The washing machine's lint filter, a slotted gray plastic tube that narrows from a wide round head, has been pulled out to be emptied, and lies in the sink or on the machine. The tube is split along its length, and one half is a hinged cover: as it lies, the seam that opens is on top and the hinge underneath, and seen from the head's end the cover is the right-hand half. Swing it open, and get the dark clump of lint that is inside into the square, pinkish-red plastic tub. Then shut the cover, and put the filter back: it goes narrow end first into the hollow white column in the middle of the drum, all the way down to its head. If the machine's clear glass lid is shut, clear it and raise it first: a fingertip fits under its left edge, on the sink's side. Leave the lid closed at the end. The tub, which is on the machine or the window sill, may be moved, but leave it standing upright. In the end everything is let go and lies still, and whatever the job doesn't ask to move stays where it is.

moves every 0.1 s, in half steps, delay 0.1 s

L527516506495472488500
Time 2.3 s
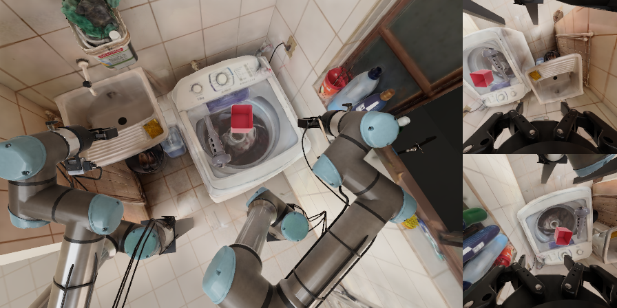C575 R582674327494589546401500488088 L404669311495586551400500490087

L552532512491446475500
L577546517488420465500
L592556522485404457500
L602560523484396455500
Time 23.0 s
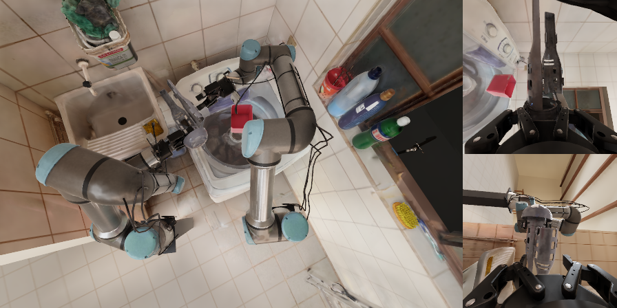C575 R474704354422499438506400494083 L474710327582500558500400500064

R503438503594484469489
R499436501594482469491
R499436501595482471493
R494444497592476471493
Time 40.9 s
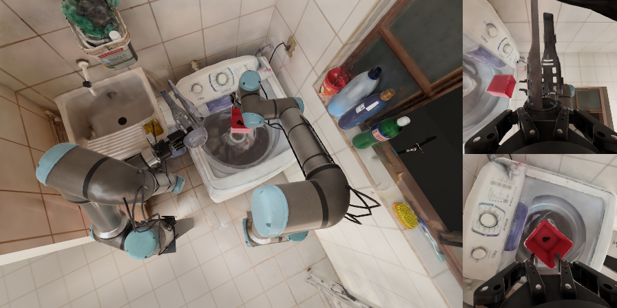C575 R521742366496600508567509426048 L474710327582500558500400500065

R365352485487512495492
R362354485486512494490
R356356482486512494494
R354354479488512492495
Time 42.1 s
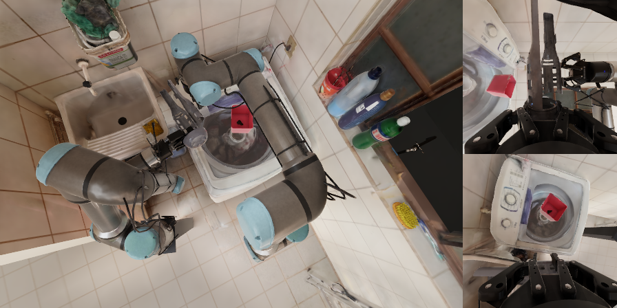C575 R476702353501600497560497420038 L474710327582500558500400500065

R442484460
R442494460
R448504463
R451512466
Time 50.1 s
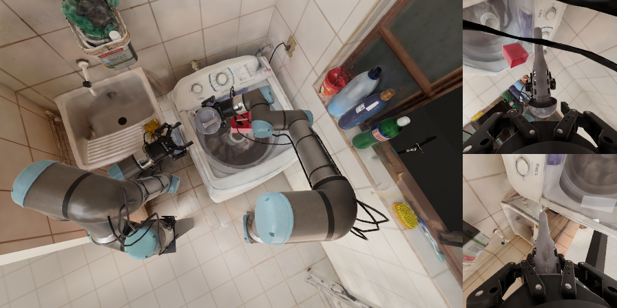C575 R477719345414550489544559432063 L470703324582500557456436563088

R625422552447568486490 L514502512506504524495
R625414549441574486490 L530506527509510549495
R627412547438576486490 L546510542514516569490
R627410545438578486490 L557512548517520584490
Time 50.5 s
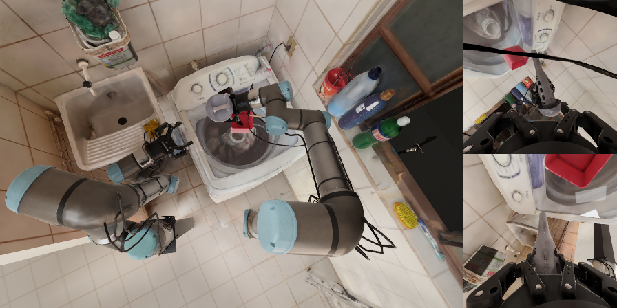C575 R494710352416554501524540411063 L471704325582506556462432562087

R630410542441580486490 L561514553518522592487
R631410540445582487490 L562516554519522596490
R636414536451586490490 L564516553518524597487
R640416532458590492490 L561516553519524599490
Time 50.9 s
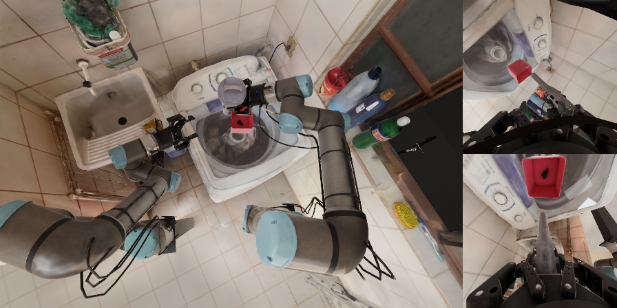C575 R507700357421560512499518402063 L477705331581529552490420560077

R643418527468594494490 L561514553519524599486
R648420523475596496490 L560514551519524599490
R653424518483598496490 L560514554519524599486
R656426515489600497490 L560514554519524599489
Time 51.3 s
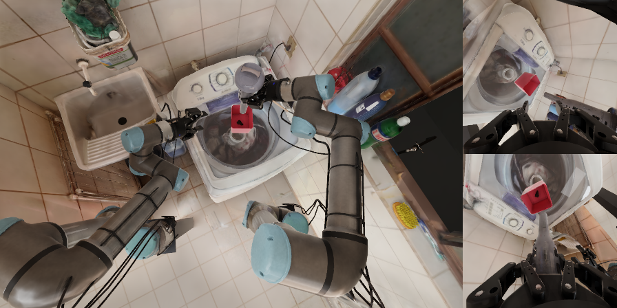C575 R524690361431566529463502407063 L485708338568556548529420553067

R659428512492602497490 L564528556516528596487
R661428511494602497490 L567542556514530593490
R658428505497604497490 L575572559508536590488
R656428499497604497490 L581598559503540584492
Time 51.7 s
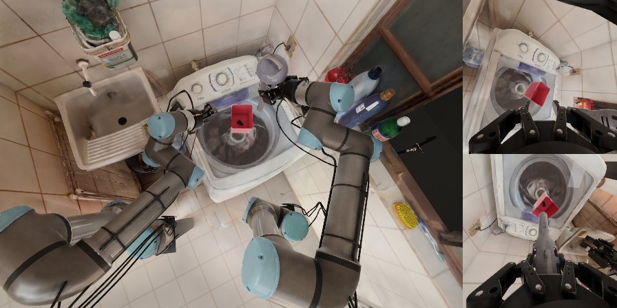C575 R545681363452570553425499434063 L493712346543577546567438541055

R646430489497604497490 L588624561497544581490
R640430479499604499490 L593644561492548577493
R625432462499604499490 L597658563489550575490
R614430450501602499490 L599666564485550573493
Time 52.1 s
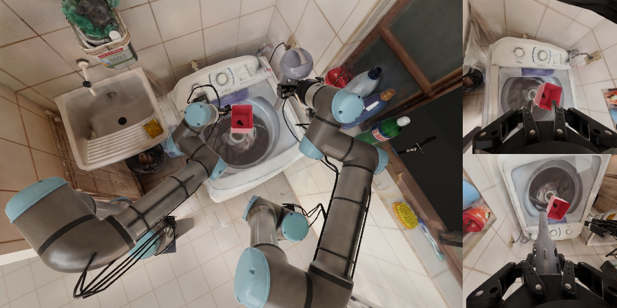C575 R563673362480572567404499472063 L503725353522589540590466527047

R600430434501602499490 L582654558487542560492
R592430422501602499490 L565640551489534548495
R585430415503602500490 L542600535493522531500
R581432408503604500490 L526564523496514520500
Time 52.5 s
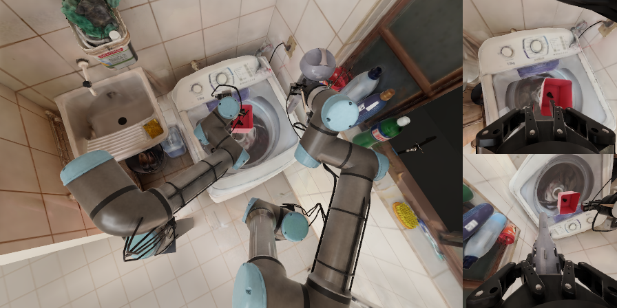C575 R576665355510572568401500515063 L513744361504594533599492511040

R580432406503604500490 L514534512498508510500
R577432403501604499490 L508516506500504506500
R577432403501602499490 L506508503
R576432402501602499490 L504502502
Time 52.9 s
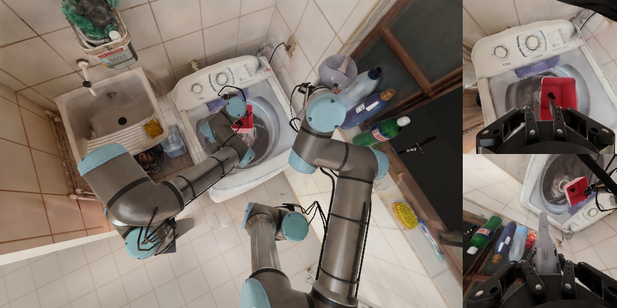C575 R585658343538572557417500555063 L515750363500595531600497507039

R557448426503578497490
R539462451503552497490
R521476473503530497490
R511488488501514499490
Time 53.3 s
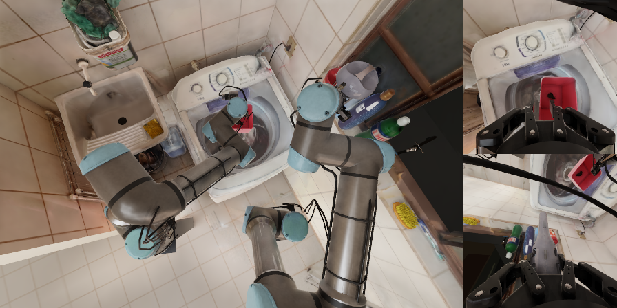C575 R593651334556572541440500580063 L516750363500595532600498506039

R504494496500506500490
R501496499
hold
hold
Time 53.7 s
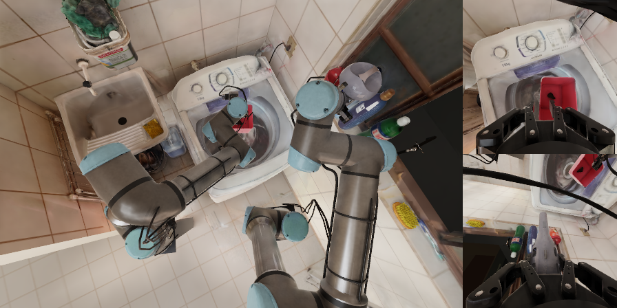C575 R594650332558572539444500583063 L516750363500595532600498506039

hold
hold
hold
hold
hold
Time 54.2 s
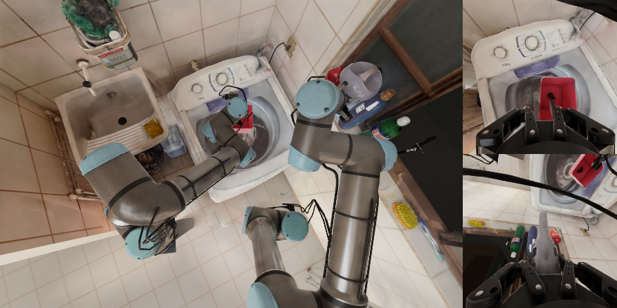C575 R594650333558572539444500583063 L516750363500595532600498506039

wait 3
L497530511500504500500
L493556522500508500500
L493576528499510501500
L493588531499510501500
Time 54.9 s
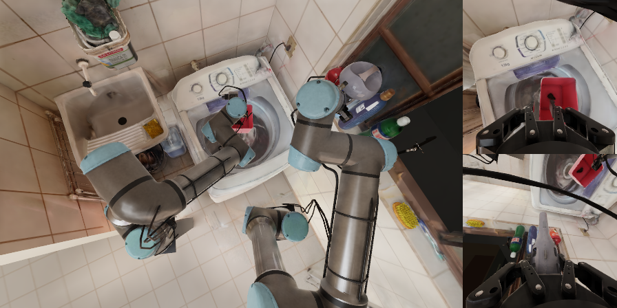C575 R593650333557572539444500583063 L515752364500595532600498505039

L496584528499508501500
L497580527
L498560518500502500461
L498540513500502500461
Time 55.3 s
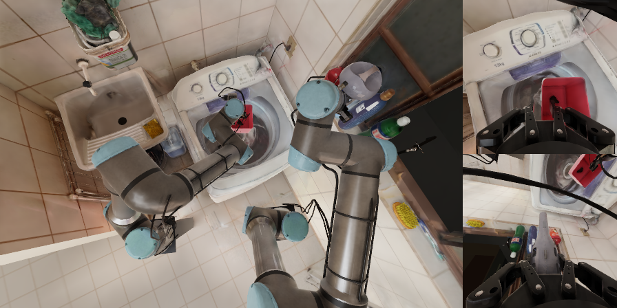C575 R593650333557572539444500583063 L515762367501595531600498502039

L501524507500500500461
L500514503
L500510500500500500468
L500506500500500500483
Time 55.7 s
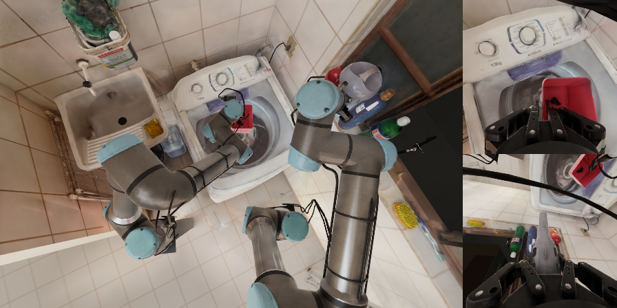C575 R594650333558572539444500583062 L515765369501595532600498502017

L500504500
L499504499
L499504499
L499504499
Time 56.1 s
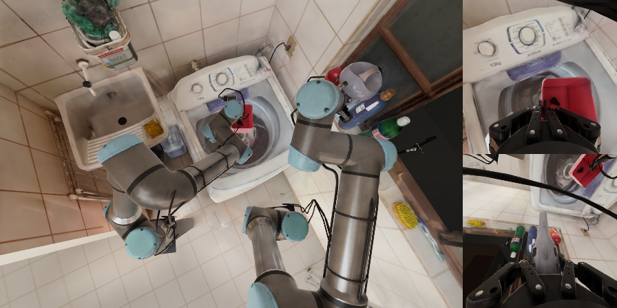C575 R593650333558572539444500583062 L515766369502595532600497502004

L499504499
L499504499
L499504499
L499504499
L499504499
L499504499
L497504497
L497504497
L497504497
L497504497
L497504497
L497504497
L497504497
L497504497
L499504499
L499504499
L494466497
L492428497
L462406485499496501497
L435390478499492499497
L394398464497486497497
L358414450494482497497
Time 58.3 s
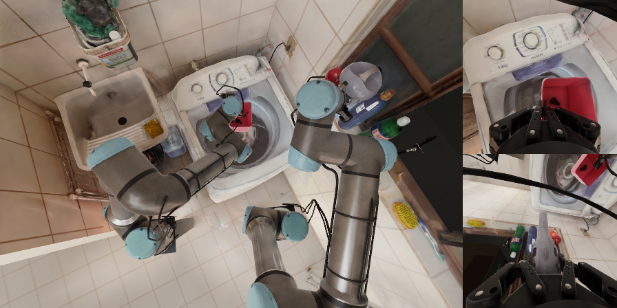C575 R593650333558572539444500583062 L511757367501595531600498503004

L336424441493478495497
L321432436493476495497
L315436433492476494497
L312438433493476493497
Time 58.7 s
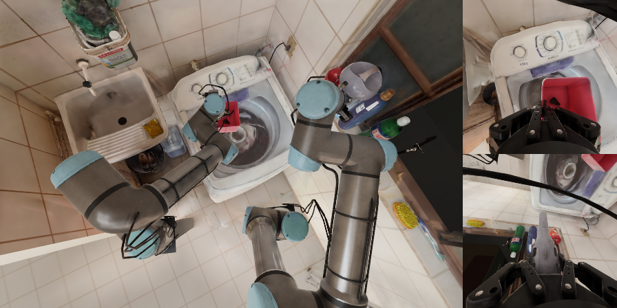C575 R593650333558572539444500583062 L492748361500596529599497512004

L311438431493476493497
L311438431495476494497
L311440431493476495497
L311442431493476495497
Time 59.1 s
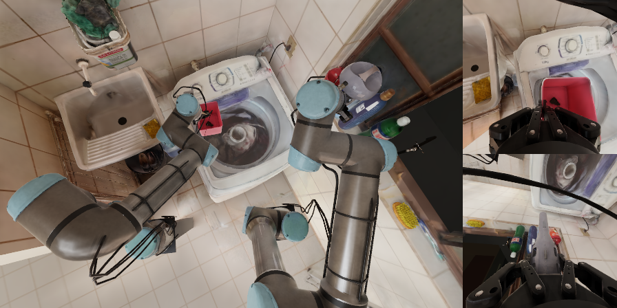C575 R593650333558572539444500583062 L469740353499597526597495522004

L308448437493478495497
L306454441495480494497
L304464451496484496497
L302472458497486497497
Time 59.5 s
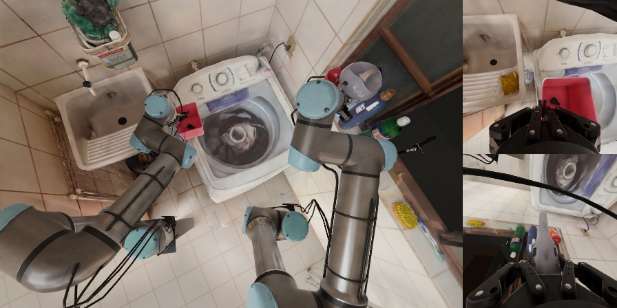C575 R593650333558572539444500583062 L449735347499597523595494530004

L300484470497490497497
L299492477499492499497
L295502486
L294508493
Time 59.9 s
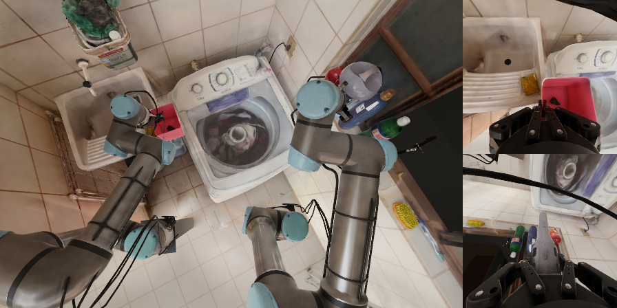C575 R593650333558572539444500583062 L422732342499598521593493536004

L292512497
L292514500
L292516502
L292516502
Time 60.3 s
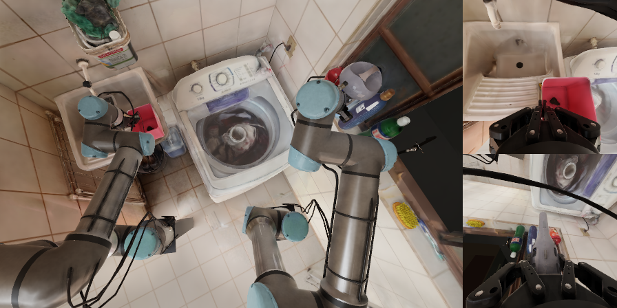C575 R593650333558572539444500583062 L397734341499598521593493537004

L293518504
L293520507
L304530519
L312538530
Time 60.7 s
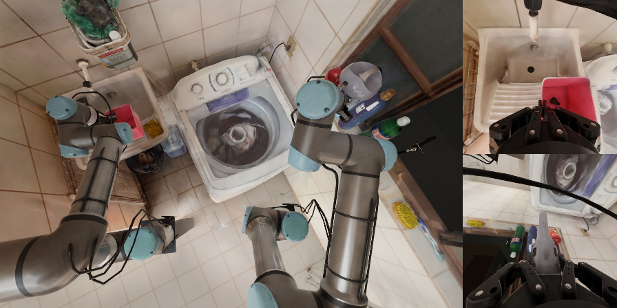C575 R593650333558572539444500583062 L372737342499598521593493537003

L326554549
L341566566
L358582588
L372596605
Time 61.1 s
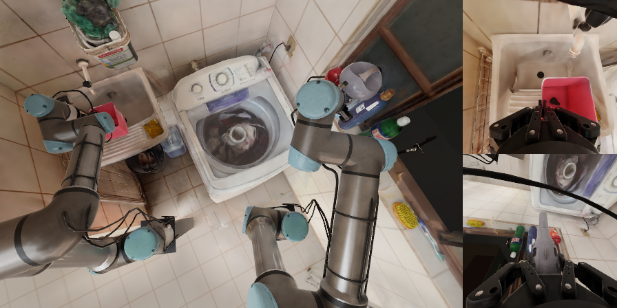C575 R593650333558572539444500583062 L351743347499598521593493537003

L385606615
L396614621
L412626609
L427636596
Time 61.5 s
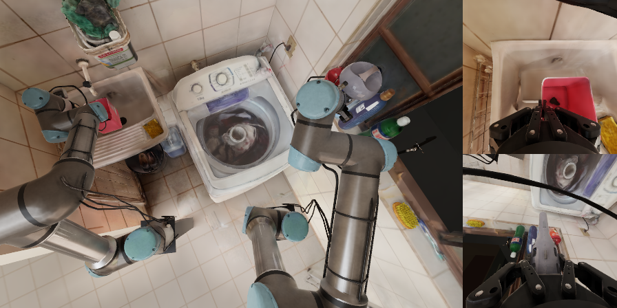C575 R593650333558572539444500583062 L336756360499598521593493537003

L447650575
L462660556
L475664541
L482666530
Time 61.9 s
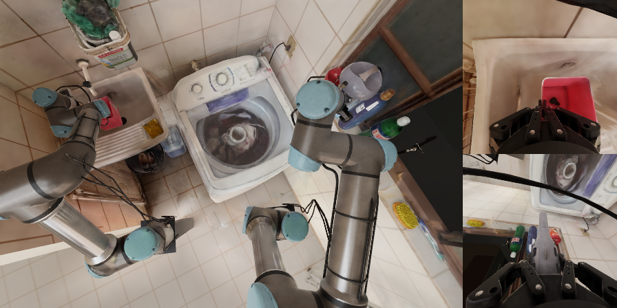C575 R593650333558572539444500583062 L329774370499598521593493537003

L489640521
L494614514
L497580508
L498552504
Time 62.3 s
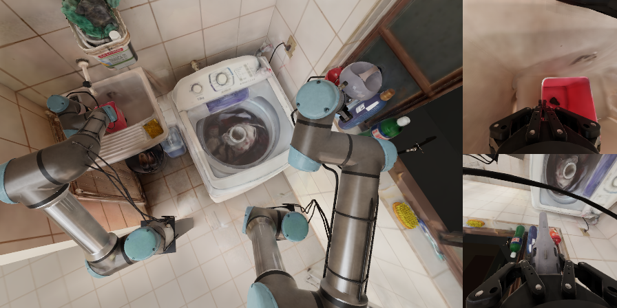C575 R593650333558572539444500583062 L328790373499598521593493537003

L498530504
L498514504
L500506503
hold
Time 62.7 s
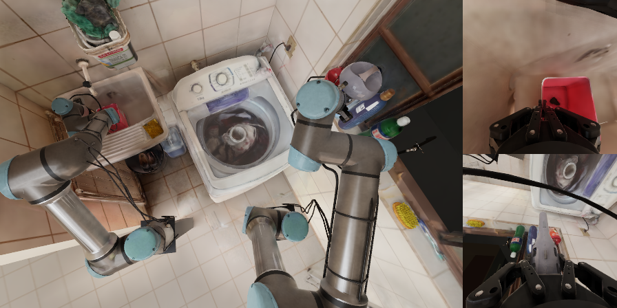C575 R593650333558572539444500583062 L327797373499598521593493537004

hold
hold
hold
L500500500500500500530
L500500500500500500530
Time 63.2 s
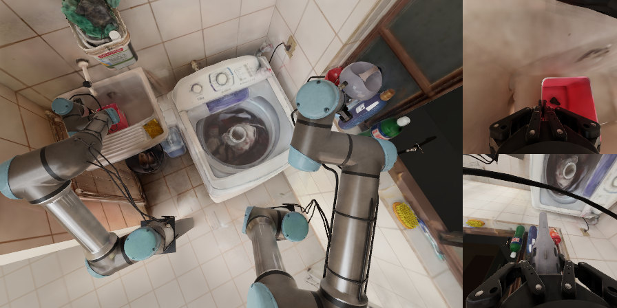C575 R593650333558572539444500583062 L327797373499598522593493537004

L500500500500500500530
L500500500500500500530
L500498500500500500525
L500498500500500500509
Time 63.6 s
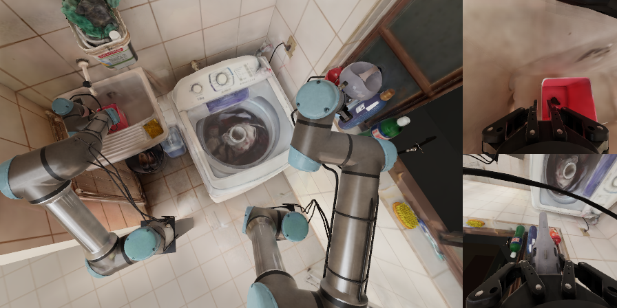C575 R593650333558572539444500583062 L327797373499598521593493537029

L500498500
L500498500
L500498500
L499498501
L499498501
L500496503
hold
L505450493
L508402485
L526370457
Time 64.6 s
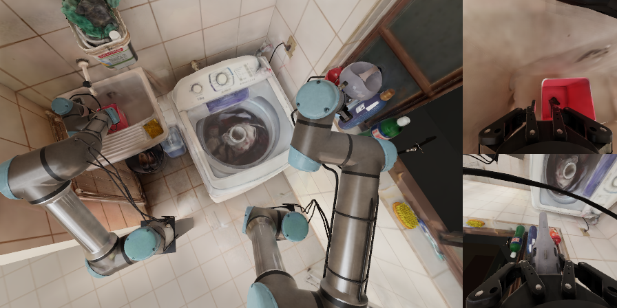C575 R593650333558572539444500583062 L327795373499598521593493537034

L545354430
L563356403
L579364382
L587372370
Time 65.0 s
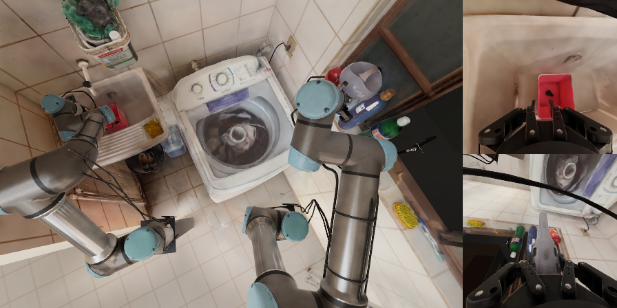C575 R593650333558572539444500583062 L331780368499598522593493537034

L595378363
L606388369502500496500
L618396377505498493500
L637414395511496488500
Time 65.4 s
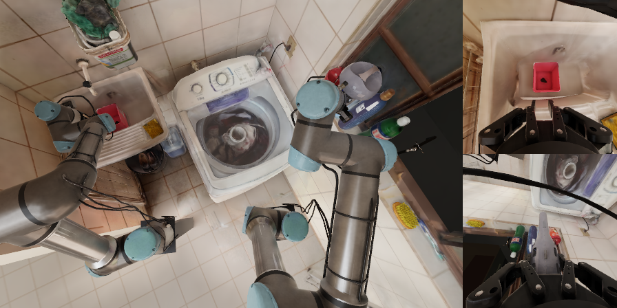C575 R593650333558572539444500583062 L343763351499598522593492537034

L654426411515494484500
L673444432520492477500
L688456448524492473500
L699466460527490470500
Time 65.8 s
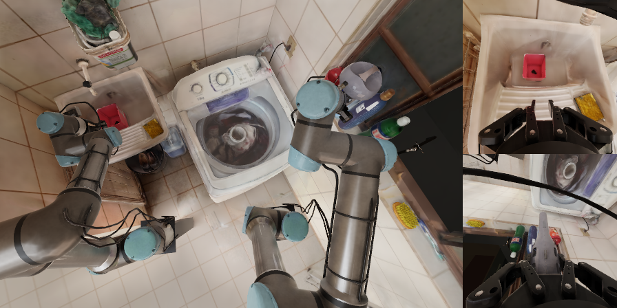C575 R593650333558572539444500583062 L361753340505596528591484538034

L704470466527490467500
L710472469529490466500
L711472471530490465500
L711476471530490465500
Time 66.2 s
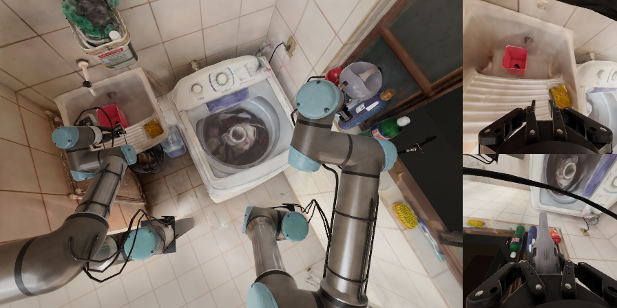C575 R593650333558572539444500583062 L385748336515591539586468539034

L708480471532490463500
L704494469530490459500
L701506469530492456500
L694526467532494449500
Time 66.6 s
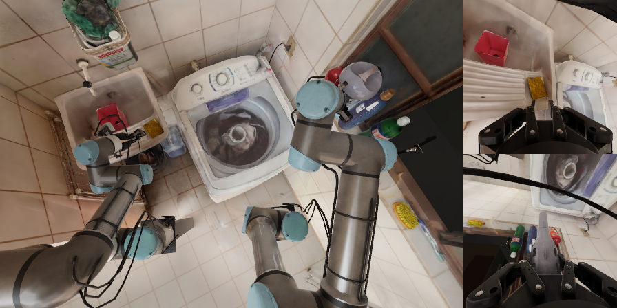C575 R593650333558572539444500583062 L410746333527581552578451537034

L689544464534496445500
L673562465533500444500
L636558466526500452500
L626568467525502450500
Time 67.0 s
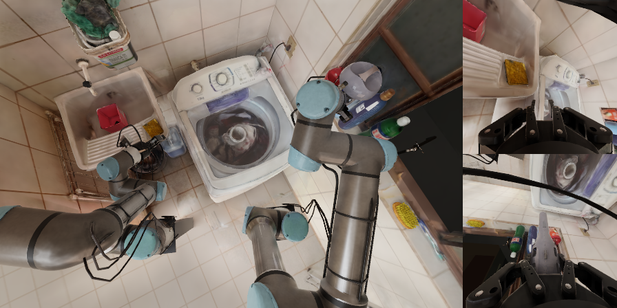C575 R593650333558572539444500583062 L432750331541566563565431531034

L601560468521502457500
L605572470522504453500
L585562472519504461500
L598580468524504452500
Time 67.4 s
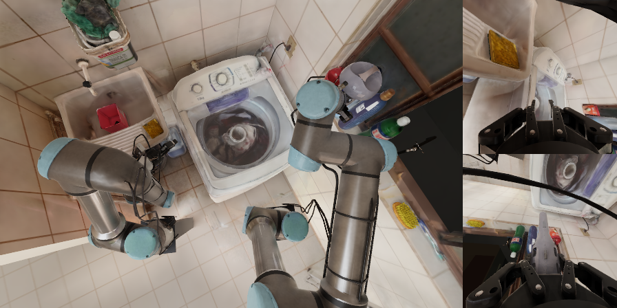C575 R593650333558572539444500583062 L444757329551553568553419524034

L608600464527506446500
L618622461530506441500
L590634459524504452500
L557638456517504465500
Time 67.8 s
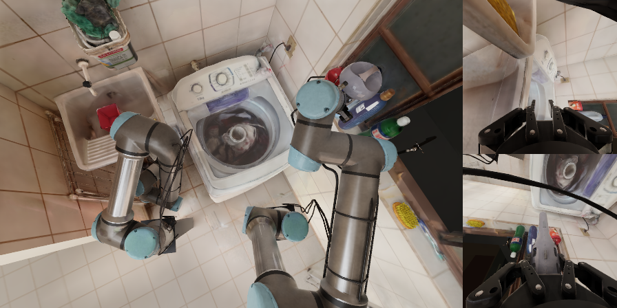C575 R593650333558572539444500583062 L459769326562531572533406512034

L529606463509502481500
L511572474505502490500
L504542483
L500522492
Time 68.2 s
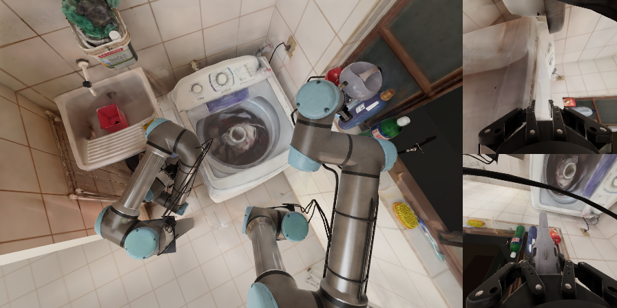C575 R593650333558572539444500583062 L464782322566520572523403506034

L500512494
L500506497
L500504497
hold
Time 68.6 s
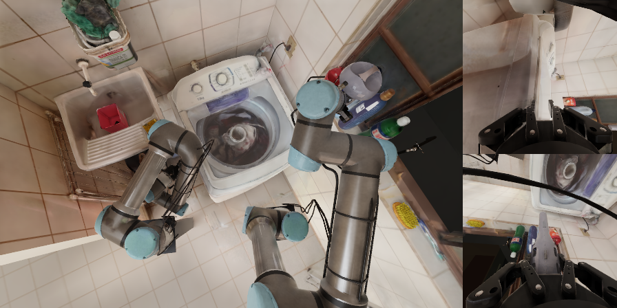C575 R593650333558572539444500583062 L464784321566520572522403506034

hold
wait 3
L511510498500502500500
L522522494500506500500
L533522495499510501500
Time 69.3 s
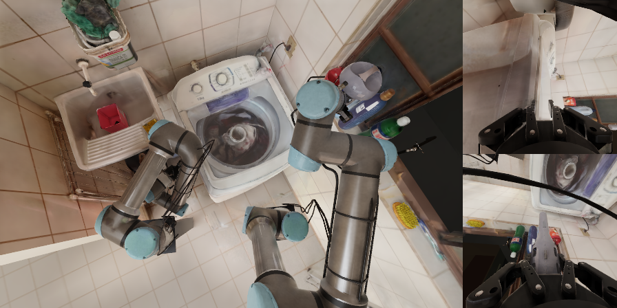C575 R593650333558572539444500583062 L464784321566520572522403506034

L541522498499510501500
L542516502499510501500
L544510506499510501500
L532504509500506500500
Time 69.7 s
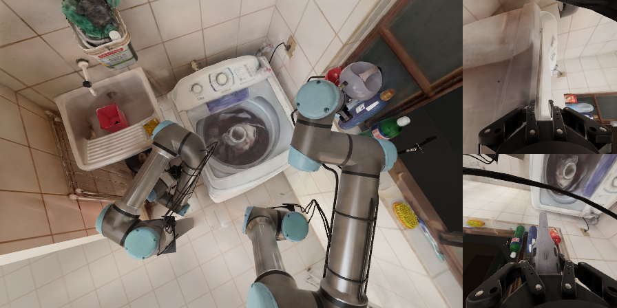C575 R593650333558572539444500583062 L469787320569521569523403506034

L522500507
L513496505
L508494503499502499500
L504490502
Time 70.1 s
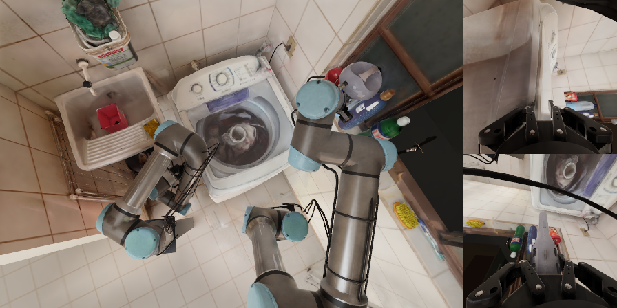C575 R593650333558572539444500583062 L472787321570521568523403506034

L503488500496500498500
L500488500
L500488500
L500486500497500497500
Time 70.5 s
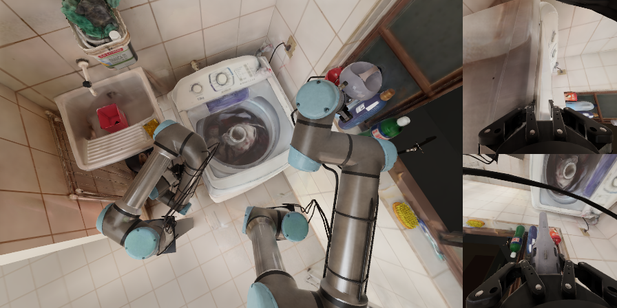C575 R593650333558572539444500583062 L472787321571522567523403507034

L500484500
L500482500497500497500
L501482501
L501480501497500497500
